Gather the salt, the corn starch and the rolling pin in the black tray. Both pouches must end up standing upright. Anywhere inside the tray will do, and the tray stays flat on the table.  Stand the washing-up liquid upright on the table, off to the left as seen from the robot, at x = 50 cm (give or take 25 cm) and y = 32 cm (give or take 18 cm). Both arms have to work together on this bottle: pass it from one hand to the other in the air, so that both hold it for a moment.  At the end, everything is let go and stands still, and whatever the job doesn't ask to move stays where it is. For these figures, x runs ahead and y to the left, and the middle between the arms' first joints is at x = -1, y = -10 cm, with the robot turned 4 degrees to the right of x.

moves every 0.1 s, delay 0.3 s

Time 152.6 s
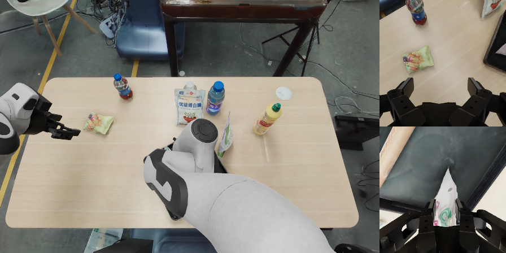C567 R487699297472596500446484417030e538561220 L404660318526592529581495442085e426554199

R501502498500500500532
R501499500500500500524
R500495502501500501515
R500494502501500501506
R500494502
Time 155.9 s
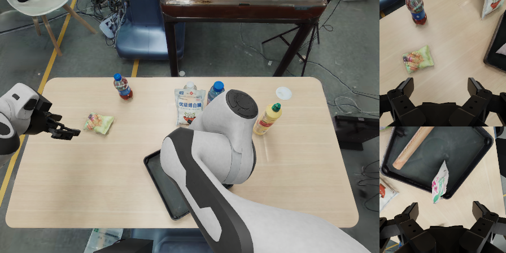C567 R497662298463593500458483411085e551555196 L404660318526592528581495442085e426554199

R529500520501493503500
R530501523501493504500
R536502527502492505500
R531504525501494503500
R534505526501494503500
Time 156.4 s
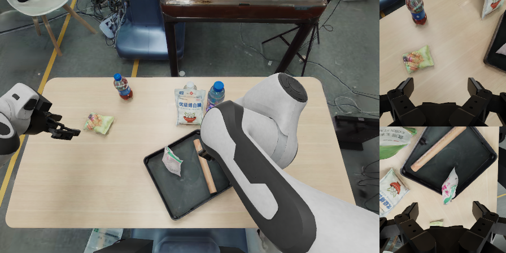C567 R513657303457590500469485406085e554555194 L404660318526592528581495442085e426554199

R535506526501494503500
R540505528501493504500
R533506525500494503500
R535506526500494503500
R537507527500493504500
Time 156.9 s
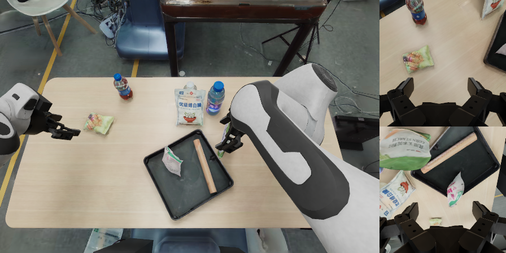C567 R526656309452588499478487403085e555555199 L404660318526592528581495442085e426554199

R541507529501492504500
R535508526500494503500
R537508527500494503500
R538508528500493503500
R543508530501492503500
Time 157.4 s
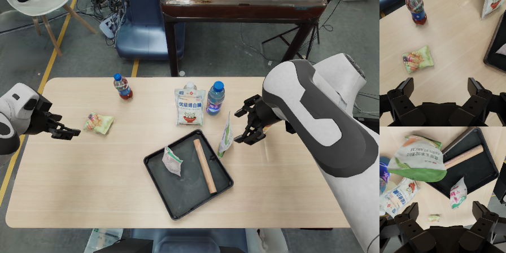C567 R539655315446584497487488402085e556556207 L404660318526592528581495442085e426554199

R536509526500494502500
R538510527500494502500
R540510527500493503500
R545509529501492503500
R538510526500494502500
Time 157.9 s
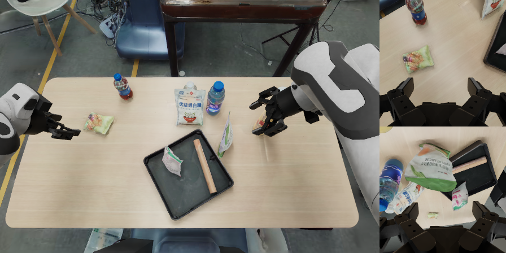C567 R552655321442581495496491401085e557559218 L404660318526592528581495442085e426554199

R540511526500494502500
R541511527500493503500
R545511529500492503500
R538511525499494502500
R541513526499493502500
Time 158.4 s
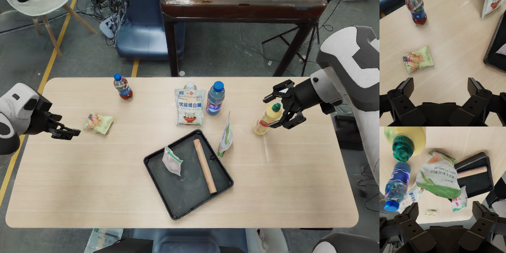C567 R564655327438578492505494400085e561564228 L404660318526592528581495442085e426554199

R542514527500492502500
R546514529500492503500
R538515525500494502500
R539519526499493502500
R539522526500492502500
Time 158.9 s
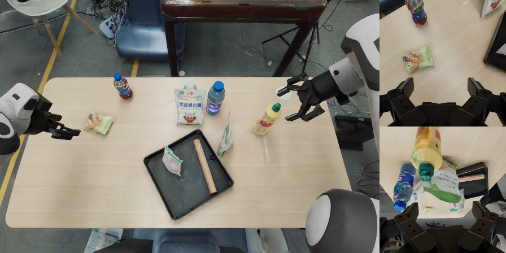C567 R578654333434574489514497401085e567572239 L404660318526592528581495442085e426554199

R543524529500491503500
R535522525499493502500
R522532519499495501500
R509538514498497499500
R499539510498498498500
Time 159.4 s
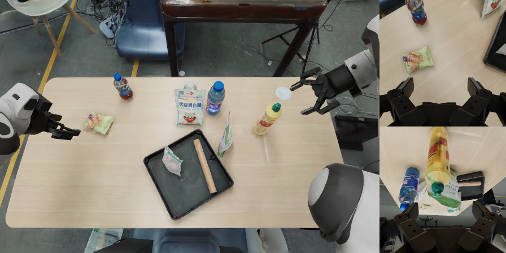C567 R591656339431571486521501402085e576584249 L404660318526592528581495442085e426554199

R495535508498499498500
R497532508498500497500
R500527507499500496500
R499524506499500496500
R497523505499500496500
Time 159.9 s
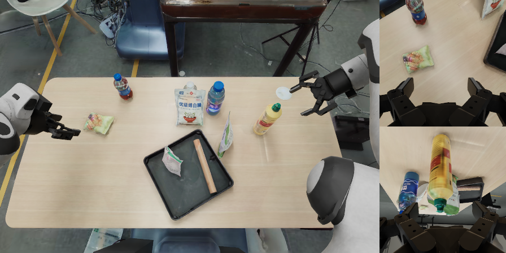C567 R593665341429569483525502403085e580593254 L404660318526592528581495442085e426554199

R495523504499501496500
R495523503498501496500
R494522502498501496500
R494520501499501496500
R497517502499501496500
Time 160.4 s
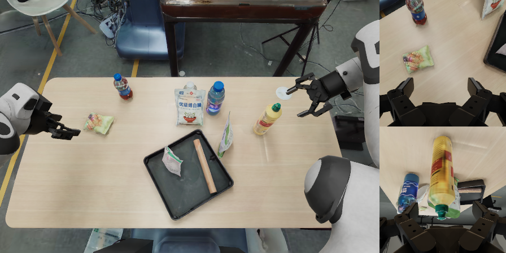C567 R592668341429569483525502403085e580594255 L404660318526592528581495442085e426554199

R498514501499501496500
R499511501499501496500
R500510502499501496500
R500510502499501496500
R500510502499501496500
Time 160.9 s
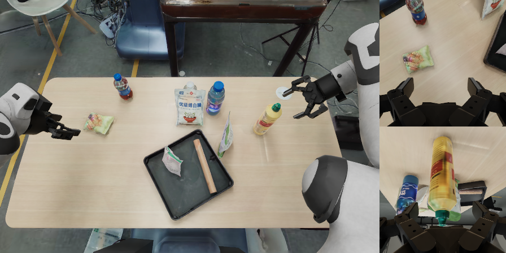C567 R590671341429569483525502403085e579594255 L404660318526592528581495442085e426554199

R500509501499500497500
R500507499498500497500
R501504499
R502502499
hold
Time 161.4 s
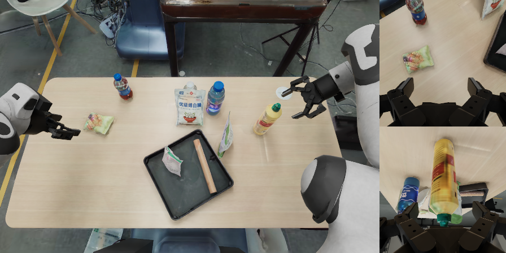C567 R590673342430570483525502403085e578593255 L404660318526592528581495442085e426554199

hold
hold
hold
R492508500
R484517499
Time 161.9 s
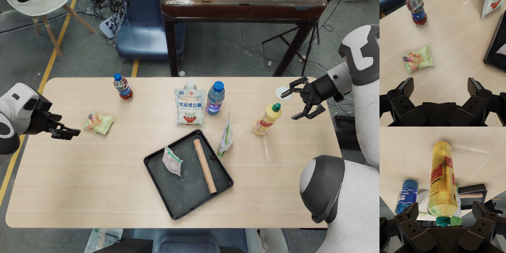C567 R590674342432571482525500403085e578593255 L404660318526592528581495442085e426554199

R484517499
R479519497
R479517496
R484512496
R485510495
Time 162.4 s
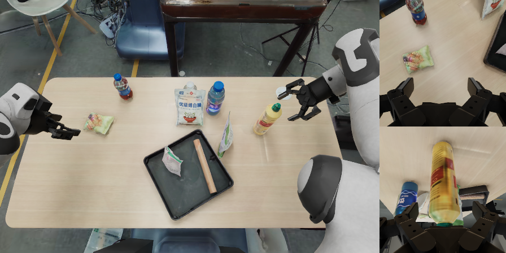C567 R588678342432571482524499403085e577593256 L404660318526592528581495442085e426554199

R487509496
R489508496
R489508497502499502500
R490507497502499502500
R490507498503499502500
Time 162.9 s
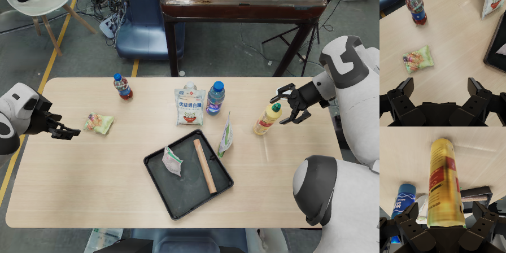C567 R582683341433571482524498403085e574592256 L404660318526592528581495442085e426554199

R492505499503499501500
R492504499503499501500
R491504499
R492504499502499502500
R493503499
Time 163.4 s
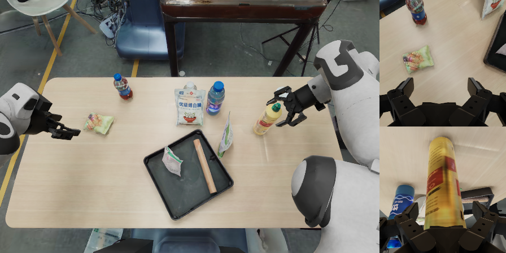C567 R580686340433571481524498403085e573591255 L404660318526592528581495442085e426554199

R495502500502499502500
R497501501503500502500
R497500501503500502500
R497500501503499502500
R497499502502499502500
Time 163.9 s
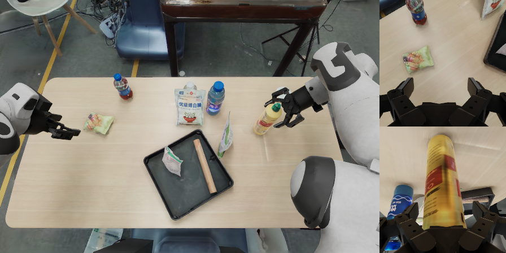C567 R578687339433571481524497403085e573590255 L404660318526592528581495442085e426554199

R497499502
R497499502
R498499502
R500500501
hold
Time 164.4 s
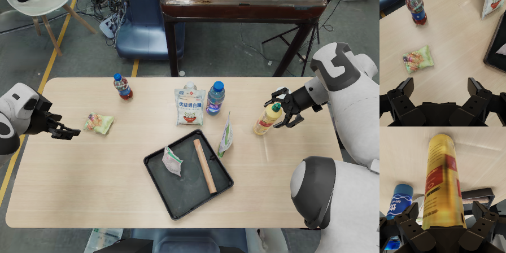C567 R578687339432571481525499403085e572590255 L404660318526592528581495442085e426554199

hold
hold
R501500500500501500460
R501500500500501500460
R501500500500500500460
R500500500500500500460
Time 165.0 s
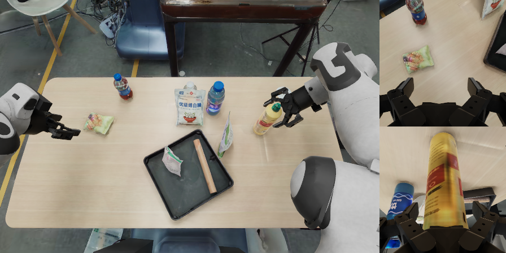C567 R577687339432571482525500403084e572590255 L404660318526592528581495442085e426554199

R500500500500500500460
R500500500500500500460
R499501500500500500460
R499501500500500500460
R499486500500500500460 L509496500502504496500
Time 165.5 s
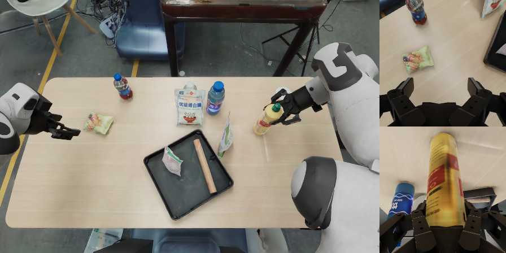C567 R578687339431571483524500403051e573590255 L404660318526592528581495442085e426554199

R499471500 L519492500504507493500
R499462499 L524490500505508491500
R499449499 L529488500506509490500
R499439497 L530487499507510489500
R499434495 L531485498508510489500
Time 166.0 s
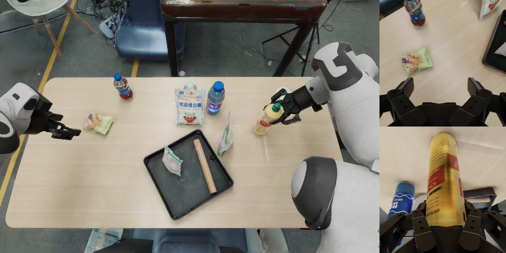C567 R578686340431571483525501403051e573589254 L405659319528592529580494440085e426554199

R500444495 L525486497507509490500
R498445495 L525485496507509490500
R495446495497499499490 L527484496508509490500
R493443495497499499490 L529482496509510489500
R494452495497499499490 L525484496508508490500
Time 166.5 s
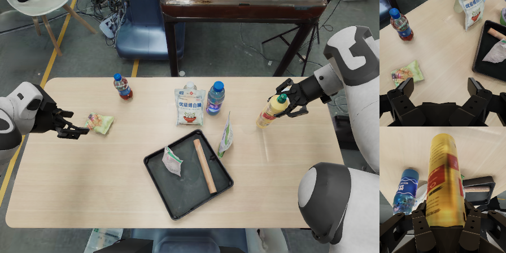C567 R577670340431571485524503403051e572584250 L414657320539587530573490432085e426555199

R489451494497499499490 L526484496508508490500
R485451493497499499490 L527484496508509489500
R480448492497499499490 L530483496509510489500
R483456493497499499490 L524485496507508490500
R477459491497500499490 L525484497508508490500
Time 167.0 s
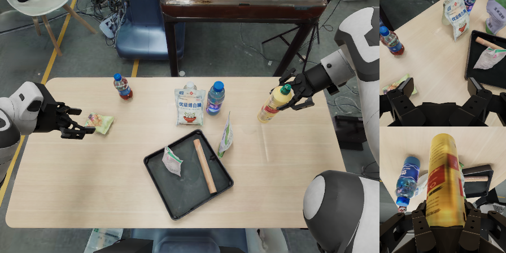C567 R574656340431571485524503403051e571579246 L421654320549581531566488426085e425555198

R471462490497500499490 L526483497508508489500
R464462488497500499490 L529482497509509488500
R469468488497500499490 L524484497508508490500
R465472487 L524484497508508490500
R463475487 L525483498509508490500
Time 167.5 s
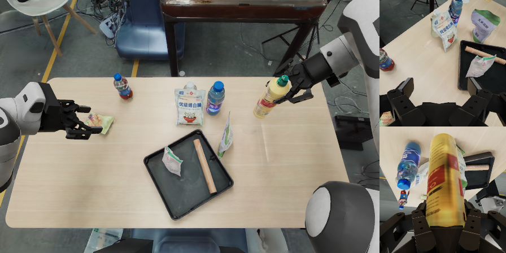C567 R565644339431570484525502403051e568574242 L430651320560574531558487419085e424555197

R458477487 L528482498509509489500
R466481490 L523485498508507490500
R463482490 L524485499508508490500
R461484490 L525485499509508489500
R457485490 L527484500509509488500
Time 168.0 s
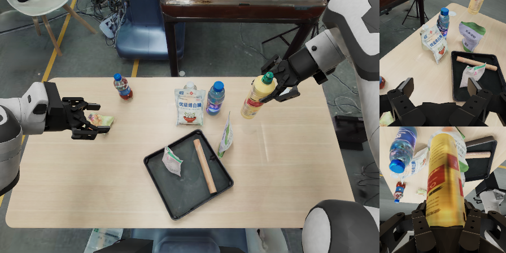C567 R552638336431570482526501404051e563569236 L438647320569566530549488414085e424555197

R464485491 L522487501508507490500
R462484491 L522488502508507490500
R460484492 L523487502508508490500
R456483492500503501490 L526486502508509489500
R464484493 L521488503507507490500
